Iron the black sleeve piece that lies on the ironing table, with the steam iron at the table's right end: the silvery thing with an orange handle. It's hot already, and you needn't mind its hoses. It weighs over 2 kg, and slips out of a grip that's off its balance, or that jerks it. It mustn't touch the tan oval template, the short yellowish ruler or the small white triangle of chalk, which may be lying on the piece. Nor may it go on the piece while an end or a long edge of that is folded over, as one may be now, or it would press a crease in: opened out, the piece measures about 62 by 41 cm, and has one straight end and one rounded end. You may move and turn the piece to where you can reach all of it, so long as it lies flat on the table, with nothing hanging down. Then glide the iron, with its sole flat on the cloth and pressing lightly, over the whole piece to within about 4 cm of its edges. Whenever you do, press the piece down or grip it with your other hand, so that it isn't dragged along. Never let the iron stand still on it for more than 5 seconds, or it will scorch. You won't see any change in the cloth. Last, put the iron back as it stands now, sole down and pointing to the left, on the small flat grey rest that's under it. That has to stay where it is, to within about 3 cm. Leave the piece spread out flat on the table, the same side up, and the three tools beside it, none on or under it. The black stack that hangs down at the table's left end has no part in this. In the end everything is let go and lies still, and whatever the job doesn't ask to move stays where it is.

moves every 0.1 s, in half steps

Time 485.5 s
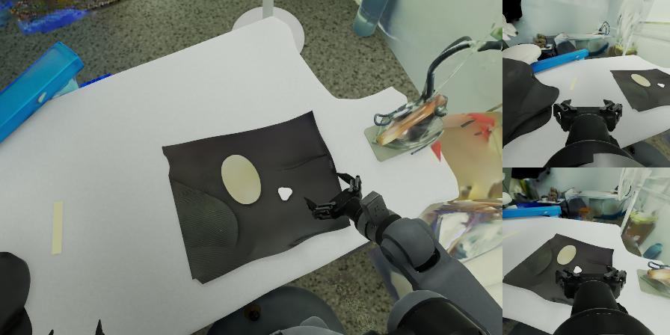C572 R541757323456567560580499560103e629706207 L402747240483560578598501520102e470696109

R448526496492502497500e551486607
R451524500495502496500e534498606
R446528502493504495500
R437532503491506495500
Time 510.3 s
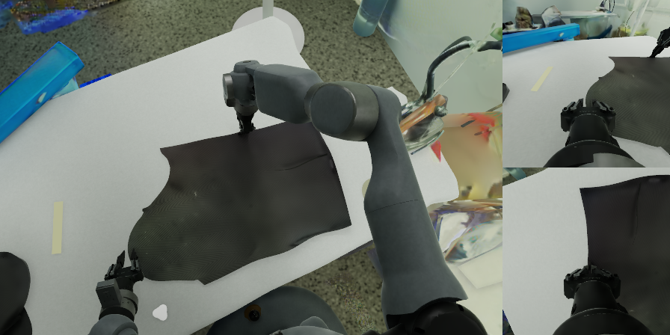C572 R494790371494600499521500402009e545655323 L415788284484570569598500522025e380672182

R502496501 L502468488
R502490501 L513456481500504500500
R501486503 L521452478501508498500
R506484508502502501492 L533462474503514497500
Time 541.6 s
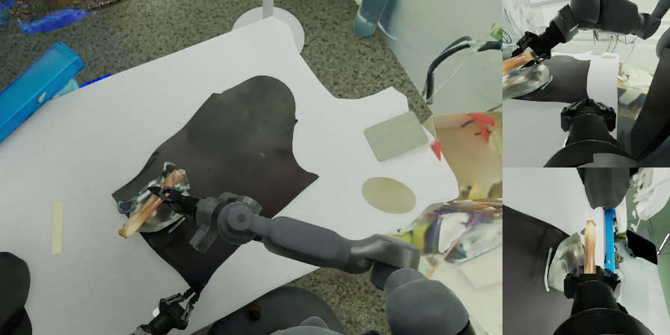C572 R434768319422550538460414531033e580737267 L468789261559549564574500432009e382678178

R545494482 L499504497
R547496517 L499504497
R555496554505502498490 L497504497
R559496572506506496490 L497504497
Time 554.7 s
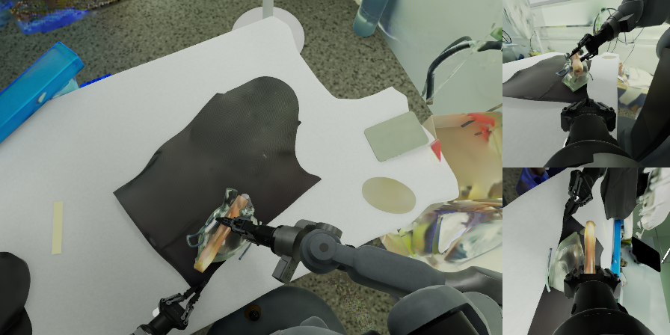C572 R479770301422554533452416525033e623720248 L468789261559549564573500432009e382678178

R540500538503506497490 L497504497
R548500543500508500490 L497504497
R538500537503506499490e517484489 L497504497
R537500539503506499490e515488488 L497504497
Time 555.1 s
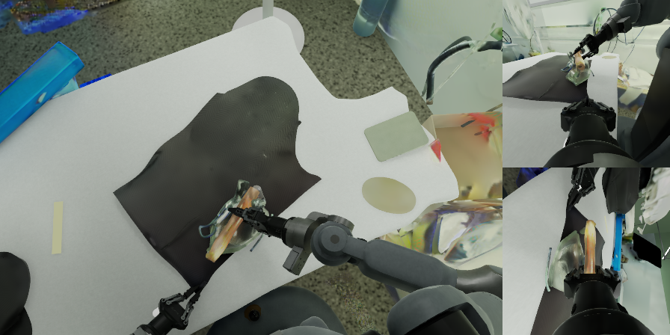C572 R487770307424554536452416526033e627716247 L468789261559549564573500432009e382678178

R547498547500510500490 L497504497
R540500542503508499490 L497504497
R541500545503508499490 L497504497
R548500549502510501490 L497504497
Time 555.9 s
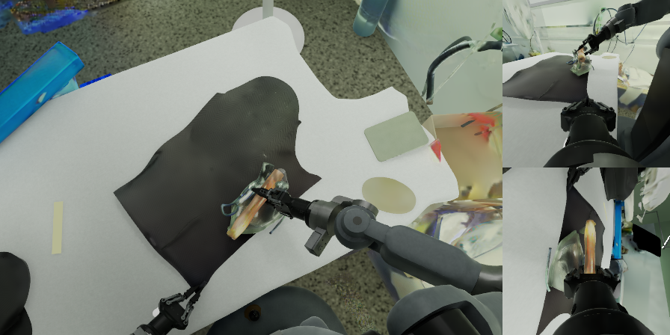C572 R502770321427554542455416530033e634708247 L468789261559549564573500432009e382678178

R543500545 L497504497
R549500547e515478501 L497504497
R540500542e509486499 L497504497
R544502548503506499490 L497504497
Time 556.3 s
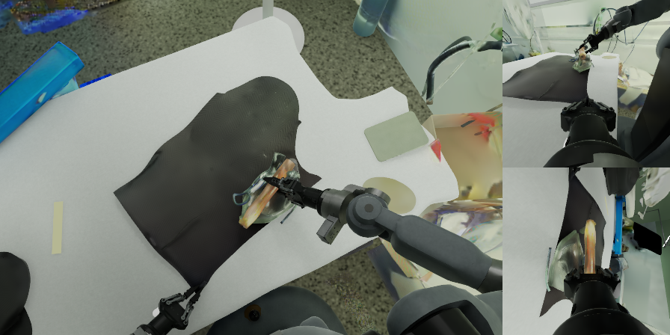C572 R510770328427554542455416531033e637704248 L468789261559549564573500432009e382678178

R547500547 L497504497
R542500543 L497504497
R539502539 L497504497
R533502531 L497504497
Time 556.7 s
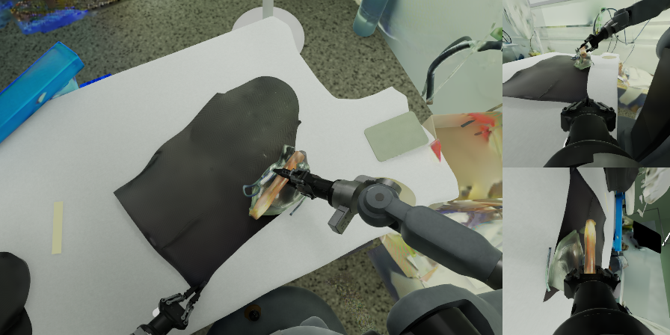C572 R517770334427554542455416531033e639700250 L468789261559549564573500432009e382678178

R535500534 L497504497
R531500532 L497504497
R523500525 L497504497
R514494515 L497504497
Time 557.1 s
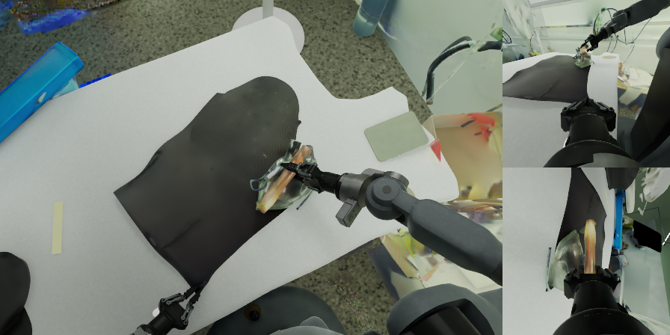C572 R521770338428554543455416531033e640697251 L468789261559549564573500432009e382678178

R507486511 L497504497
R503476510 L497504497
R497466508 L497504497
R492468506 L497504497
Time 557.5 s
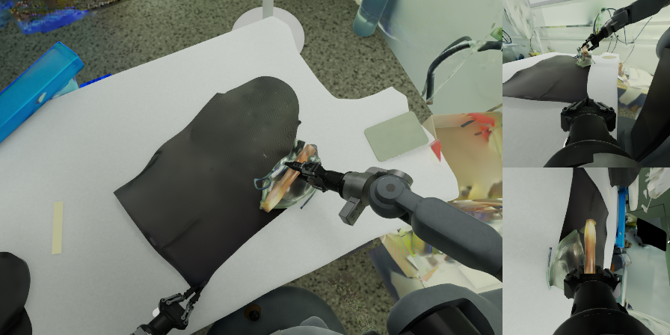C572 R524770338430557543453418533033e641695251 L468789261559549564573500432009e382678178

R485468507504498506490 L497504497
R482468508504498506490 L497504497
R480468508506498508490 L497504497
R480468508506500508490 L499504497
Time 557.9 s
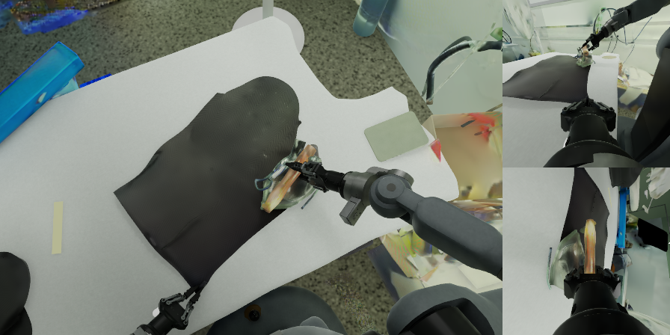C572 R524770338430558543452418533033e641695251 L468789261559549564573500432009e382678178

R480468508506500508490 L499504497
R482470508504500506490 L497504497
R485474507504498506490 L497504497
R489482507 L499504497
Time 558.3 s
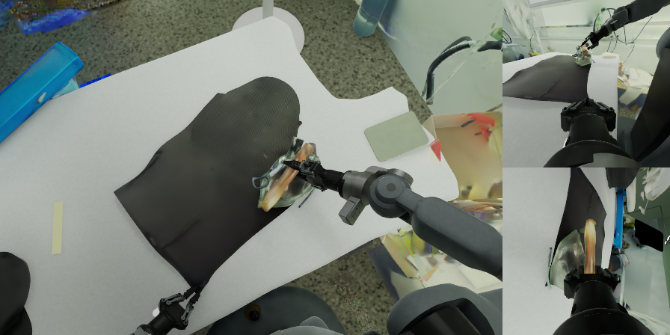C572 R523768338429555543454417531033e641695251 L468789261559549564573500432009e382678178

R496490505 L499504497
R499496504 L497504497
L497504497
L499504497
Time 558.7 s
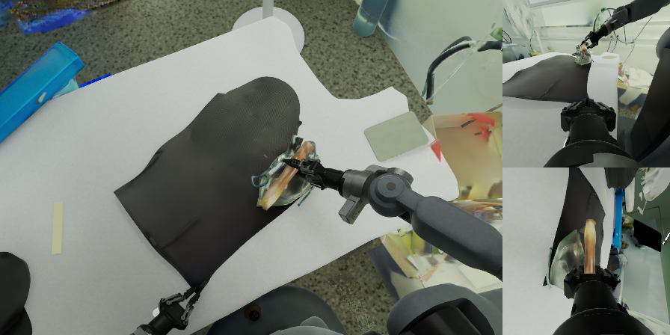C572 R522767339428555543455416531033e641695251 L468789261559549564573500432009e382678178

L499504497
L497504497
R502494501 L497504497
R506490502 L499504497
R513486505 L499504497
R518486504 L497504497
R527488508499502497490 L497504497
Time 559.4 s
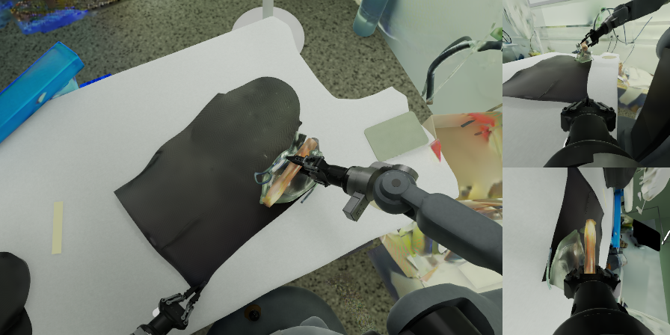C572 R525764340428555544455416531033e643692251 L468789261559549564573500432009e382678178

R533488510 L499504497
R541490515501504498490 L499502497499500502507
R548494519501506498490
R560500523501506498490 L497498497497500501514
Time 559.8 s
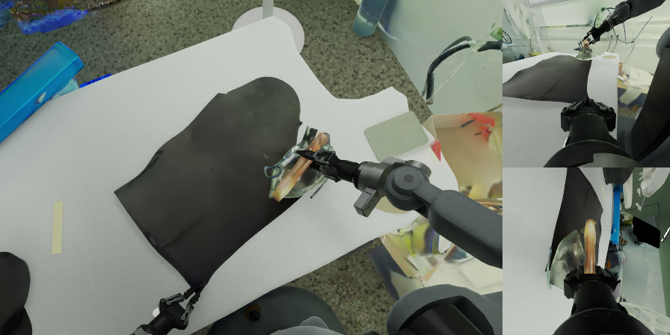C572 R532761343430554546455416531033e645687250 L468789261559549564573500432010e382677177

R565504527501506496490 L497494497497500501507
R566506528499508496490 L494490498500498500514
R566504528499508496490 L494484500502498501509
R565502527501508498490 L491472495503500499511
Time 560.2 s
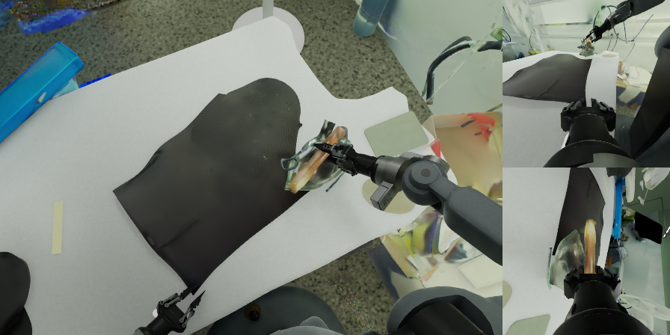C572 R543761348432555548455417532033e646684247 L467789259558551563573500432024e382676176

R566502530501510498490 L488460492503500499506
R568504529499510496490 L484442486
R568504529499508496490 L485430482
R566504528499508497490 L483424483
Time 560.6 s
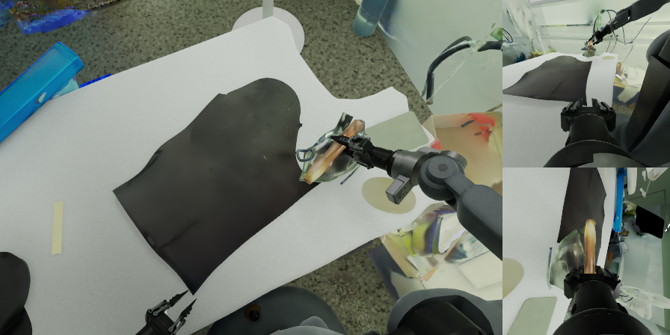C572 R555760354436556552455417534033e647683243 L461779254558552563574500432029e382667164

R566504528501510498490 L485422484
R546504519501506498490 L493442495
R548502521501506498490 L497450501
R555500524501506498490 L495448496
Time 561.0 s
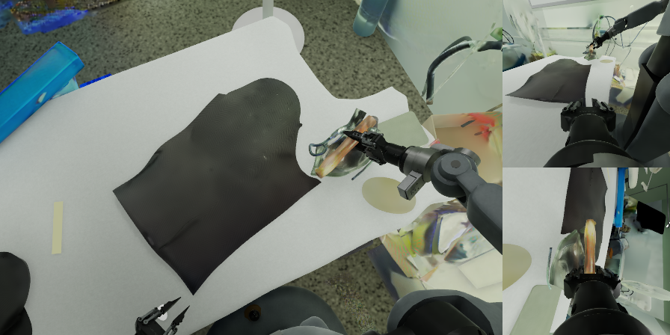C572 R564760357438556555456417535033e647683241 L458770250558551563574500432029e385659154

R571500532501510496490 L495462502
R573500533501510496490 L503478510
R570502531499508497490 L505486510
R570502531499508497490 L505486510
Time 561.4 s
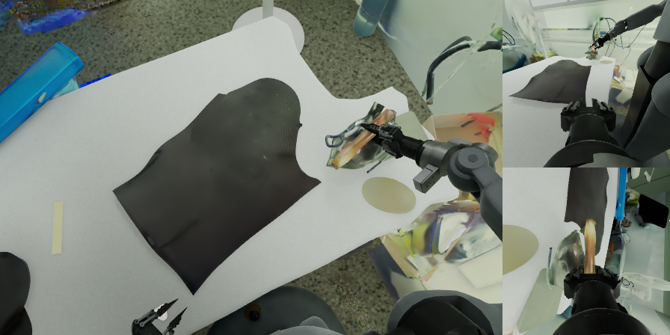C572 R576760362441557558457418537033e647683240 L458768249558551563574500432029e386657151

R571498532501510496490 L505486510
R569496533501510496490 L504490508
R568496531501510498490 L501494504
R570498531501510498490 L501496503
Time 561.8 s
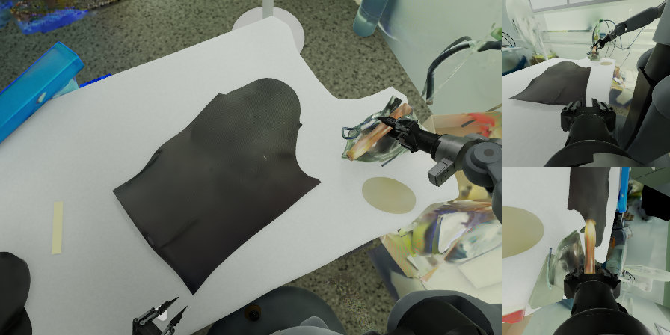C572 R588760367446557561457418539033e647683240 L458766250559550564573500432029e386657151

R571496534503508497490e505480515
R570494536503508497490e506478519
R567494533501508496490
R560498528499508497490
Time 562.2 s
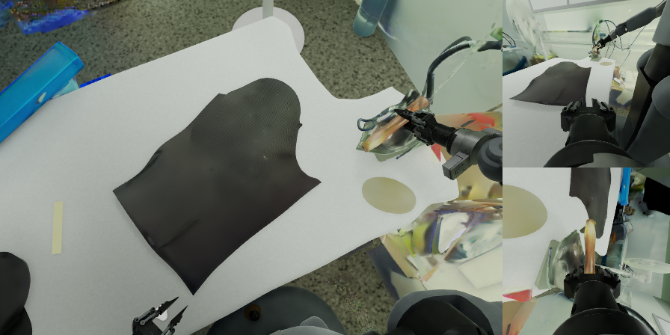C572 R598760372449557564457418539033e648681242 L458766251559550564573500432029e386657151

R549498524501508498490
R539494522501506498490
R533492520e505480517
R531492520503504499490e505476517
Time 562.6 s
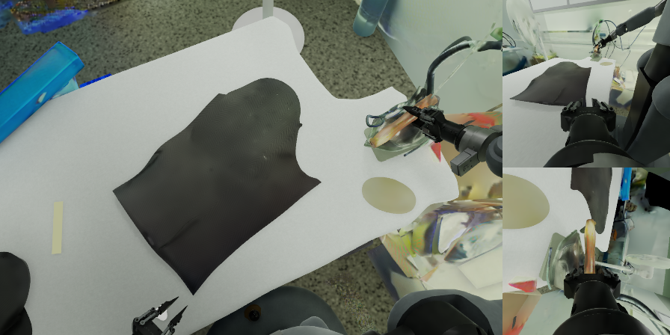C572 R605760375451558565458419540033e648679244 L458766251559550564574500432029e386657151

R530494517
R526498511
R522496510
R519494511500504500490
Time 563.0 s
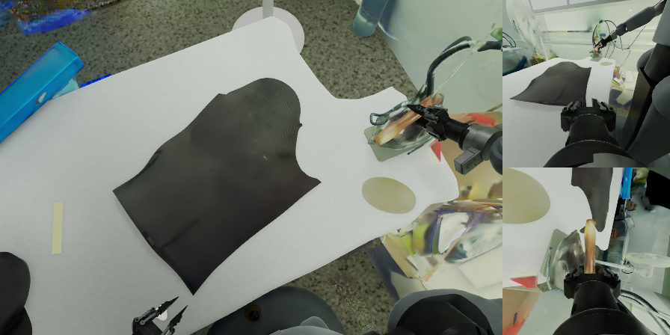C572 R607760376451558566458419540033e648677245 L458766251559550564574500432029e386657151

R521494514
R524494515e503480514
R524494515e503478516
R519496511501504498490
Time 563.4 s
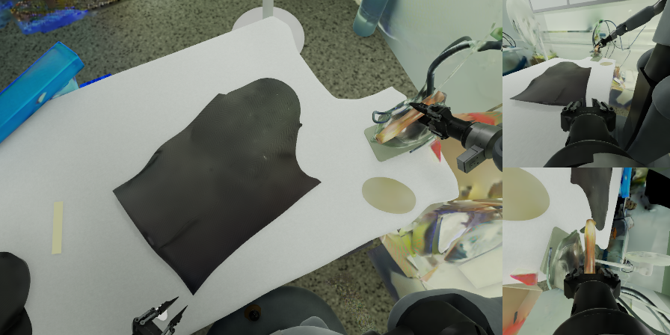C572 R609760377452557566458419540033e649675246 L458766251559550564574500432029e386657151

R516498508
R513496507
R510496508
R512496508
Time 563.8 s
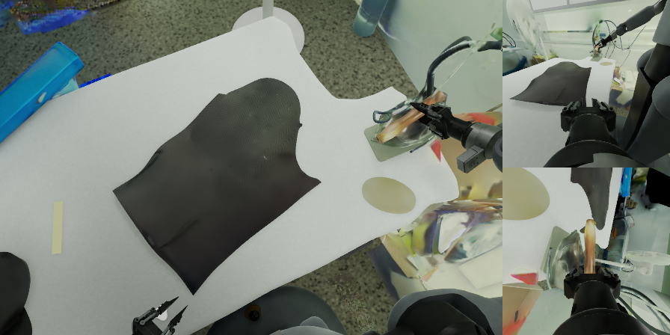C572 R610760377452557567458418540033e649675246 L458766251559550564574500432029e386657151

R513496507
R511498506
R507498505
R504500501
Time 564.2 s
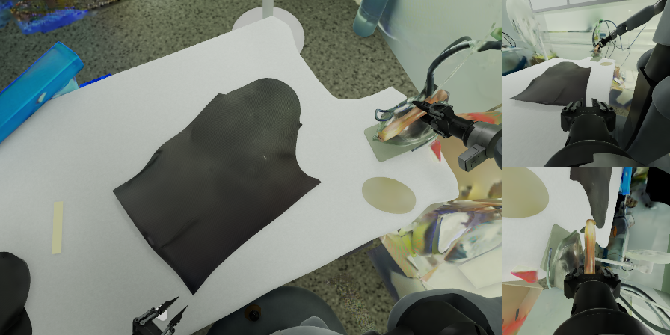C572 R611759378453557567459419541033e649675247 L458766251559550564574500432029e386657151

hold
hold
R502506501
R502512501
R500522500
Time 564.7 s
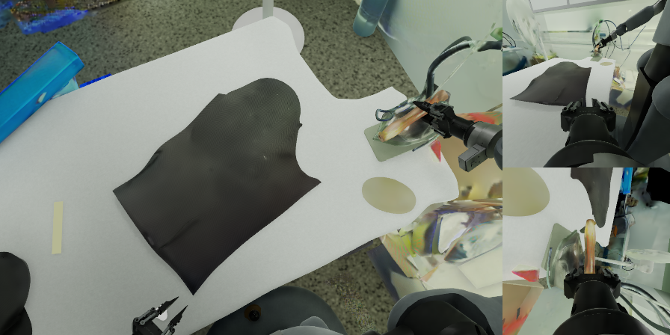C572 R612761378454557567459419541033e649675248 L458766251559550564574500432029e386657151

R496526499
R497524501
R497522501e499488521
R498518499e500486519
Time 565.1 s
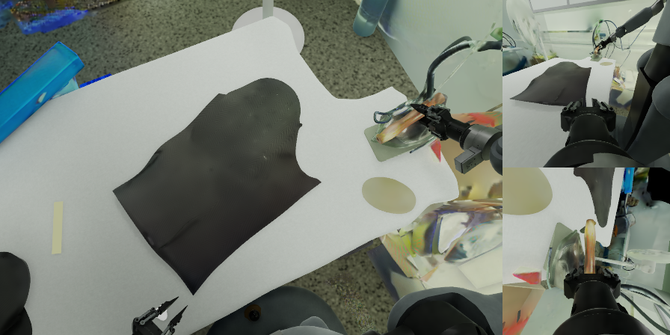C572 R611764379453557568459418540033e648674251 L458766251559550564574500432029e386657151

R497518497
R500518494
R503516492
R503518491
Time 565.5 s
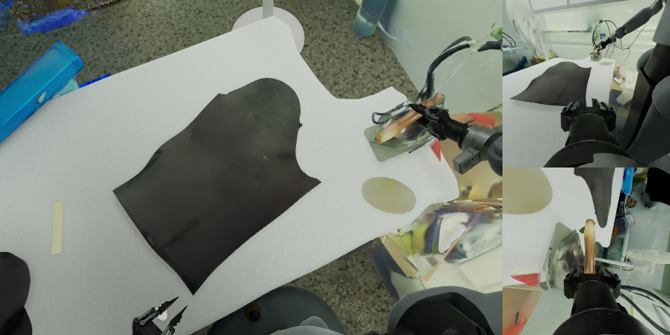C572 R611765379453556568459418540033e648673252 L458766251559550564574501432029e386657151

R506520489
R507524486
R508526484
R508526484
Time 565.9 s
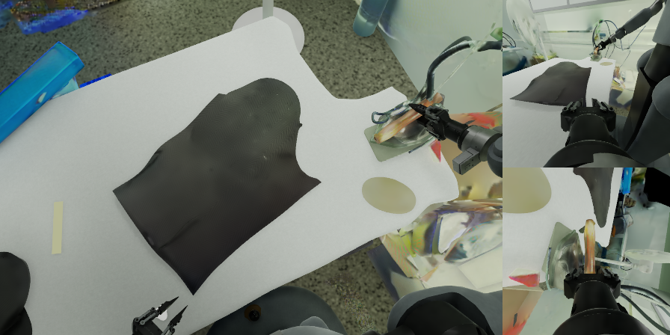C572 R611765379452555569460417539033e648673253 L458766251559550564574501432029e386657151

R508526484495500496490
R508526484495500496490
R506526483495500496490
R507526481495500496490
R507526481495500496490
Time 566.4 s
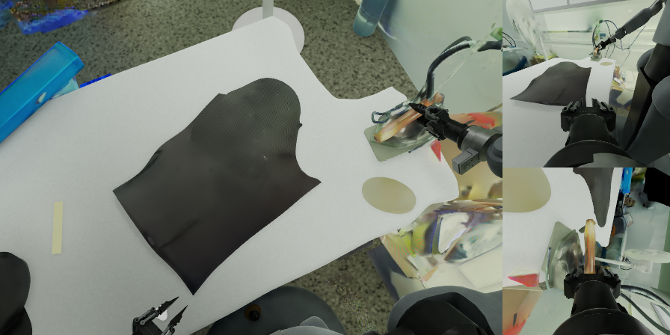C572 R611765380453555569460417538033e648673253 L458766251559550564574501432029e386657151

R506524483495500496490e501492503
R506524483495500496490e501492504
R506524483492498497490
R507524481492498497490
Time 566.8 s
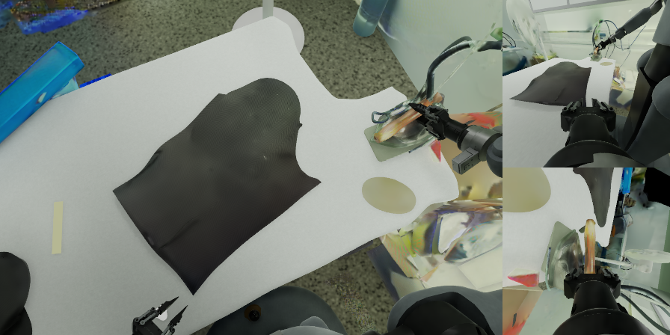C572 R611765380452555569460417539033e648672253 L458766251559550564574501432029e386657151

R507524481495500496490
R507522481
R507522481495500496490
R507524481494500498490
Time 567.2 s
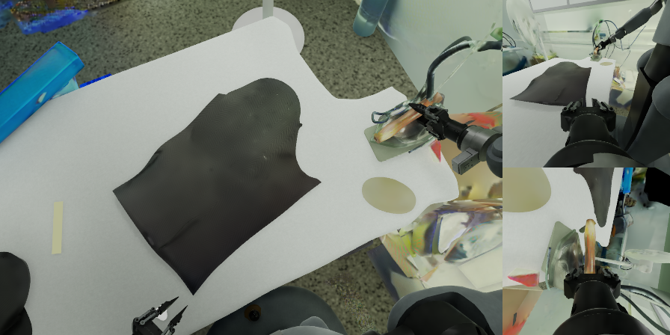C572 R611765380453555569460417538033e648672253 L458766251559550564574501432029e386657151

R506522483494500498490
R505520485
R505520485494500498490
R506520483
R506520483
R505520485
R505520485
R506520483
R506520483
R505520485
R505520485
R506520483
R506520483
R505520485
R505520485
R506520483494500498506
R506520483
R505520485
R507520486
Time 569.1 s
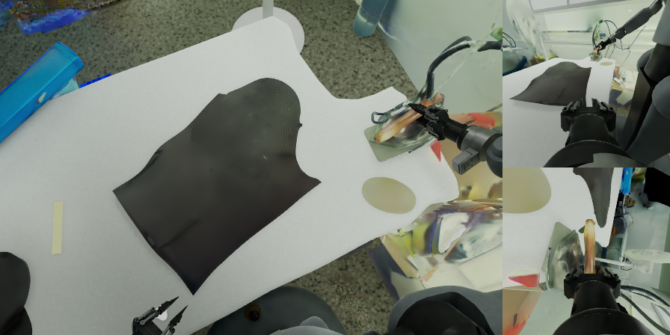C572 R611766380452555569460417539033e648672253 L458766251559550564574501432029e386657151

R507520486
R508518484497500497514
R511516483497500497511
R514508478496500499516
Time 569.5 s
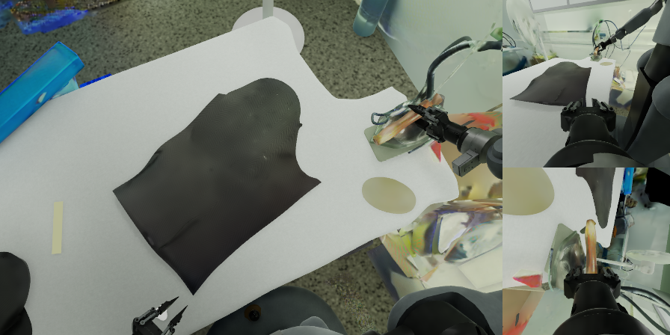C572 R611767378452556568459418539045e648672252 L458766251559550564573501432029e386657151

R516498480498500499509
R519490477499502497508
R520484475
R522478469500500500505
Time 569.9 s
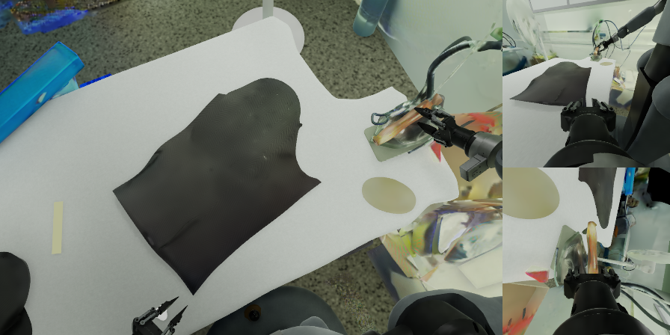C572 R615764373453557567458419541055e649672246 L458766251559550564573501432029e386657151

R523474466
R528468463e506484453
R525460466e505478455
R518464473
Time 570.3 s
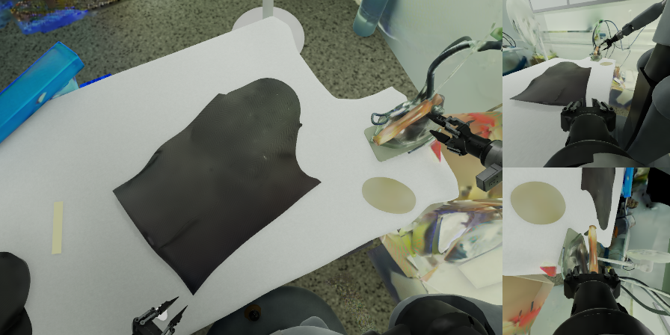C572 R620759365453558567458419541057e650670237 L458766251559550564573501432029e386657151

R516470478
R508480490
R502488501e501490498
R497492503e501490503
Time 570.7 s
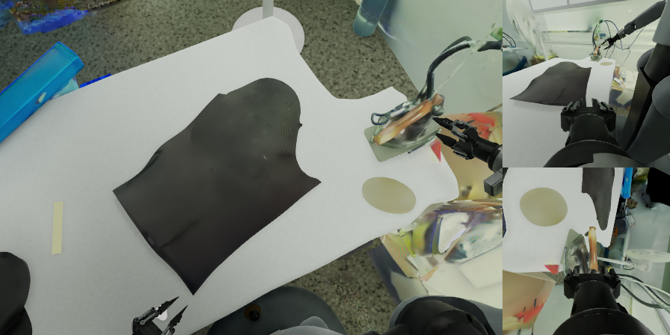C572 R622758363453558567458419541057e650669234 L458766251559550564574501432029e386657151

R496490505
R496490505
R496490505
R499494504
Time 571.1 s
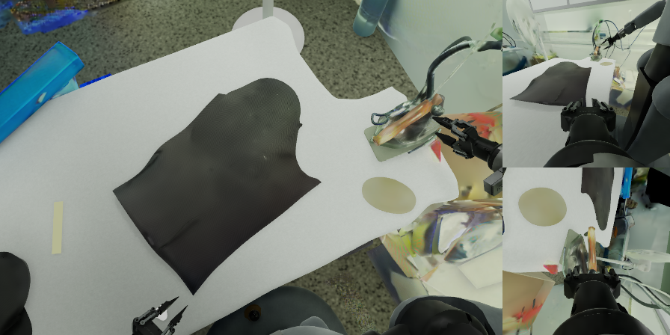C572 R622757363453558567458419541057e650669234 L458766251559550564573501432029e386657151

R499496502
hold
hold
hold
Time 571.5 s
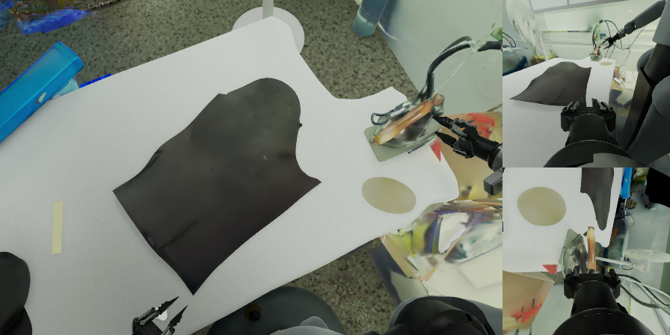C572 R622756363453557567458419540057e650669234 L458766251559550564573501432029e386657151

hold
hold
hold
hold
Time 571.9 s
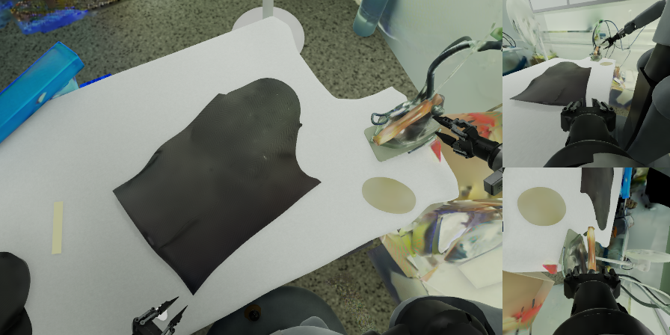C572 R622756363453557567458419540057e650669234 L458766251559550564573501432029e386657151

hold
hold
hold
hold
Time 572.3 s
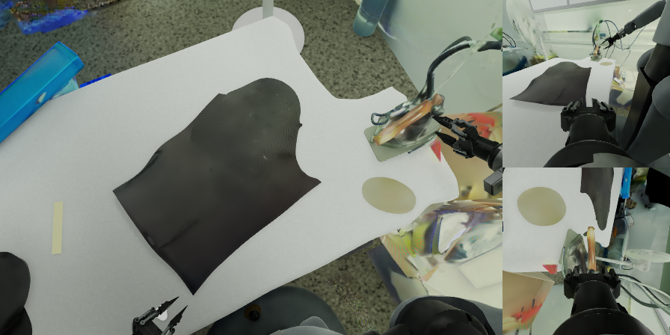C572 R622756363453557567458419540057e650669234 L458766251559550564573501432029e386657151

done
